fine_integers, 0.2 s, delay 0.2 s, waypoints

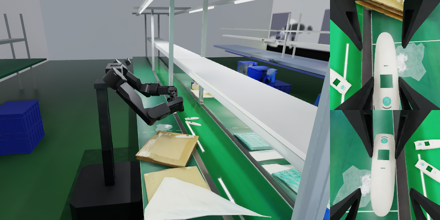R 463 -49 142, 1 64 -77, 100 -1 0, 76. L 462 22 144, -6 -67 -74, -100 8 1, 39. Camera 139 -1820 810, 13 93 -34, 99 -13 0
46338,-4926,14224,-18259,-18134,-6634,7604,46151,2200,14423,17178,-18493,6494,3861

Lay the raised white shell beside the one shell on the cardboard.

45961,-4958,14131,-18003,-18346,-6523,5362,46161,2213,14403,17198,-18436,6607,3287
